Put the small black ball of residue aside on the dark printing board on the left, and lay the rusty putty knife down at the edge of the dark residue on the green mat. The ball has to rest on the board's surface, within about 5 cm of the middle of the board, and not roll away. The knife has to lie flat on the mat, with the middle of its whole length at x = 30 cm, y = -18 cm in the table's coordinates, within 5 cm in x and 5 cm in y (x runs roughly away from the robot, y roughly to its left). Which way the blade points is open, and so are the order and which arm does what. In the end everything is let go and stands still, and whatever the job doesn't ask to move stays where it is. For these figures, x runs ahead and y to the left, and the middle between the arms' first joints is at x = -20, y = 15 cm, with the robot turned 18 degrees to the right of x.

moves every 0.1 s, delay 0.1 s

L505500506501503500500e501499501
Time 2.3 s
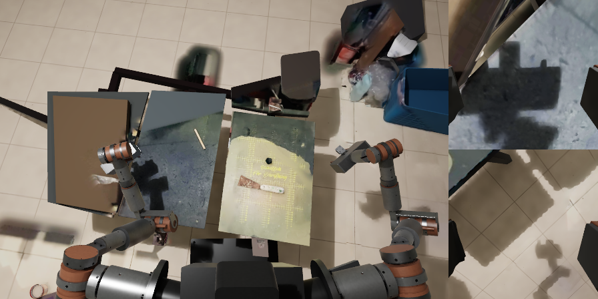C571 R625806347499596527575483564072e663779275 L399807343500597523578486560072e429786276

R500499502 L519498520503510500500e502497504
R500499502 L542495537505520500500e504495509
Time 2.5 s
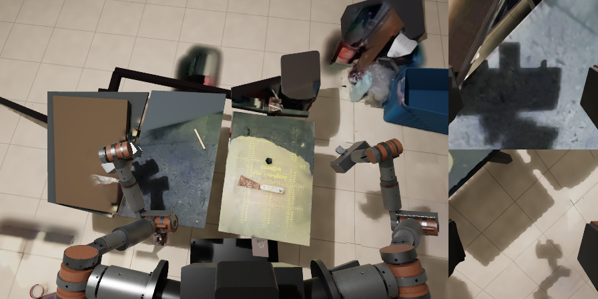C571 R625806347499596527575482564072e663779275 L405807350502596527585484550072e430785278

L566492550508528500500e507492513
L590491556510535500500e509489515
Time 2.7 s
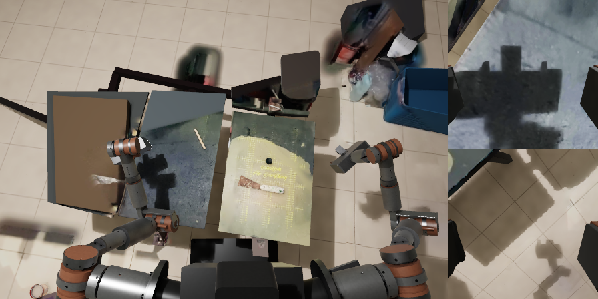C571 R625806347500596527575482564072e663779275 L417806359507595531592482534072e431784280

L612489552511541500500e511486518
L629487539512544499500e513484519
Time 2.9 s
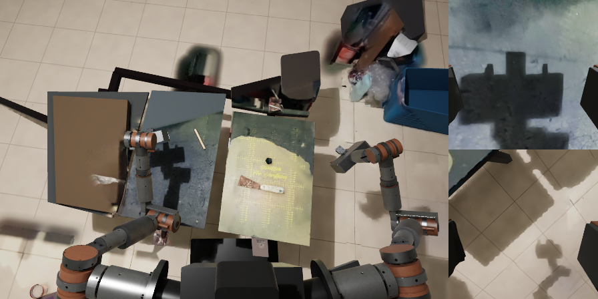C571 R625806347500596527575482564072e663779275 L441803372518592535598480502072e433781283

L640488522512545499500e515482519
L641493502511544500500e516479520
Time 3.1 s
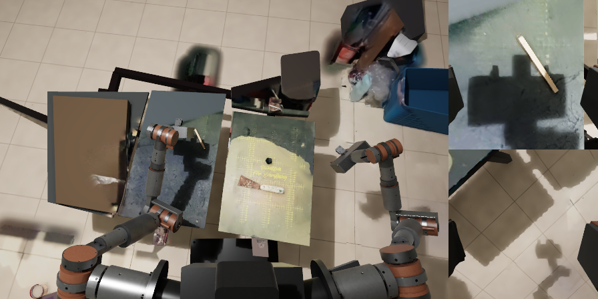C571 R625806347500596527575482564072e663779275 L481801378535587534589481458072e437776289

L635500484510542500500e517478518
L622506469509540501500e517477517
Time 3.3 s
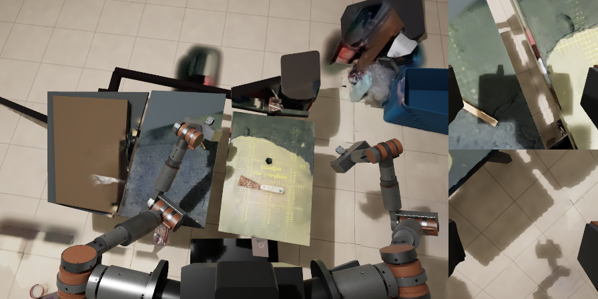C571 R625806347500596527575482564072e663779275 L504801375543585529575484436072e440772292

L604513460508536502500e517477516
L583518458506530502500e516478513
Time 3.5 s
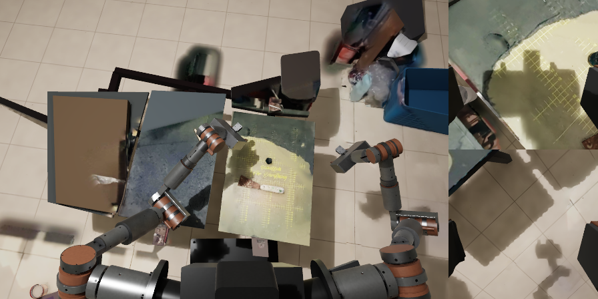C571 R625806347500596527575482564072e663779275 L533805364551584520550490414072e445766296

L564522461505525503500e515480511
L545522468505520503500e513482509
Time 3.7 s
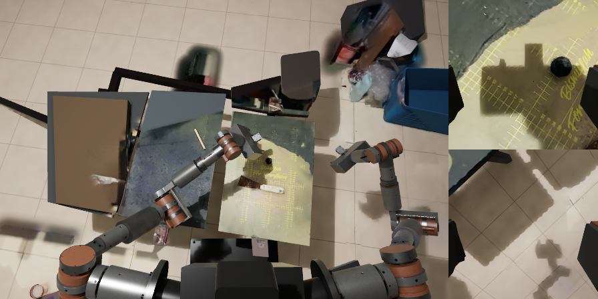C571 R625806347500596527575482564072e663779275 L544809358552584515537493407072e447763297

L529520476504515503500e509486506
L518515484504510503500e507489504
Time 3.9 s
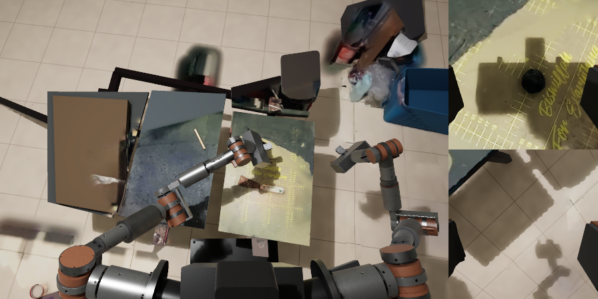C571 R625806347500596527575482564072e663779275 L552813352552585511526497403072e450759299

L509508492502505502500e504494502
L502503498e501498501
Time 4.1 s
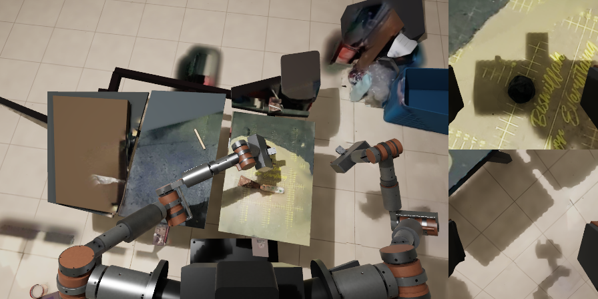C571 R625806347500596527575482564072e663779275 L554815350551585510522499402072e451758299

hold
hold
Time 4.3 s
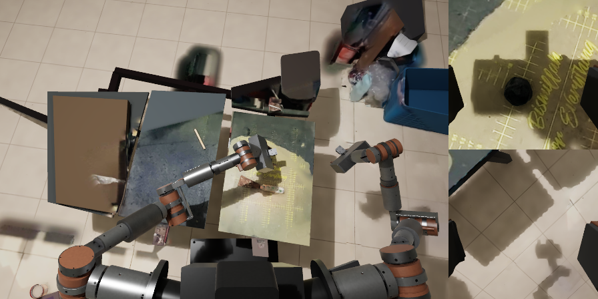C571 R625806347500596527575482564072e663779275 L554815350551585510521499402072e451757299

hold
hold
L500505501500500500492
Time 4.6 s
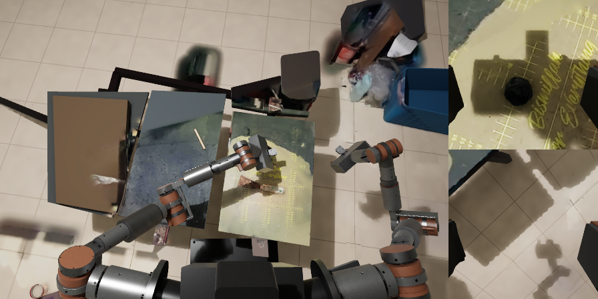C571 R625806347500596527575482564072e663779275 L554815350551585510521499402072e451757299

L501511502500500500492
L501514502
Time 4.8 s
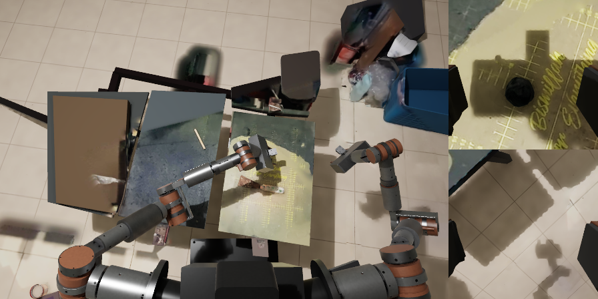C571 R625806347500596527575482564072e663779275 L554818351551585510522499402065e452757299

L500509501e495494508
L500509501500500500490e495495508
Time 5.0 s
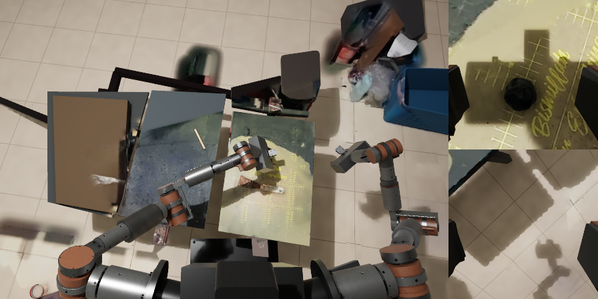C571 R625806347500596527575482564072e663779275 L555820350551585510521498402065e452756300

L499512503501501500490
L500513501
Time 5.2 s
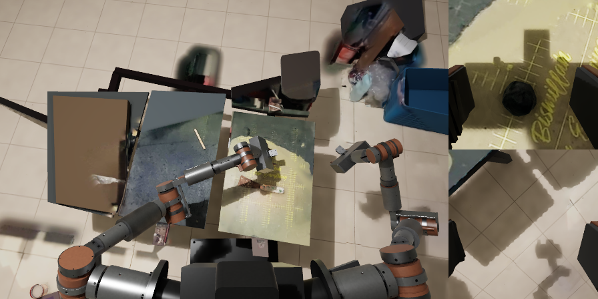C571 R625806347500596527575482564072e663779275 L555822351552585510521499402056e451755301

L500510500
L500510500
